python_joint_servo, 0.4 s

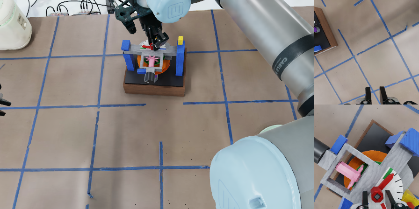R joints 110 -52 57 -96 -89 -102, 666 9 213, 0 1 -100, 85 52 0, 28. L joints -79 -61 -103 -94 85 128, 356 279 431, 24 -5 -97, -86 45 -23, 16. Camera 177 -28 802, 42 4 -91, -1 -100 -5
right.servo_j([1.919, -0.906, 0.994, -1.674, -1.562, -1.776])
right.gripper.move(0.028)
left.servo_j([-1.371, -1.061, -1.793, -1.635, 1.479, 2.240])
left.gripper.move(0.016)

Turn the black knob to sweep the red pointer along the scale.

right.servo_j([1.920, -0.907, 0.923, -1.602, -1.562, -1.775])
right.gripper.move(0.026)
